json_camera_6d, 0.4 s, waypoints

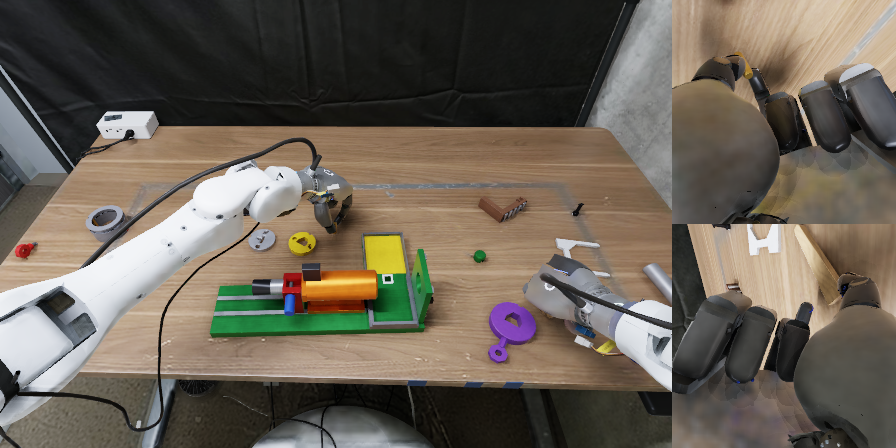R 389 142 667, 62 24 74, 42 70 -58, 36, tips -59 -142 228, -56 -187 227, -27 -140 130, -8 -146 122, 9 -152 116. L 0 4 823, -7 65 76, 33 -70 63, 6, tips -53 163 214, -55 179 214, -28 152 127, -8 158 118, 9 162 111. Camera 642, -2 -67 -74
{"right": {"position": [0.389, 0.142, 0.667], "rotation": [0.657, -0.675, -0.335, 0.423, 0.698, -0.578], "gripper": 0.036, "thumb": [-0.059, -0.142, 0.228], "index": [-0.056, -0.187, 0.227], "middle": [-0.027, -0.140, 0.130], "ring": [-0.008, -0.146, 0.122], "little": [0.009, -0.152, 0.116]}, "left": {"position": [0.000, 0.004, 0.823], "rotation": [-0.941, -0.295, 0.165, 0.331, -0.701, 0.632], "gripper": 0.006, "thumb": [-0.053, 0.163, 0.214], "index": [-0.055, 0.179, 0.214], "middle": [-0.028, 0.152, 0.127], "ring": [-0.008, 0.158, 0.118], "little": [0.009, 0.162, 0.111]}}

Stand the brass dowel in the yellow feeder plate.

{"right": {"position": [0.423, 0.154, 0.651], "rotation": [0.837, -0.278, -0.471, -0.021, 0.844, -0.536], "gripper": 0.051, "thumb": [-0.062, -0.137, 0.229], "index": [-0.058, -0.195, 0.228], "middle": [-0.027, -0.140, 0.130], "ring": [-0.008, -0.146, 0.122], "little": [0.009, -0.152, 0.116]}, "left": {"position": [-0.045, -0.006, 0.799], "rotation": [-0.974, -0.221, 0.055, 0.203, -0.733, 0.649], "gripper": 0.000, "thumb": [-0.053, 0.163, 0.214], "index": [-0.055, 0.179, 0.214], "middle": [-0.028, 0.152, 0.127], "ring": [-0.009, 0.158, 0.118], "little": [0.009, 0.162, 0.111]}}
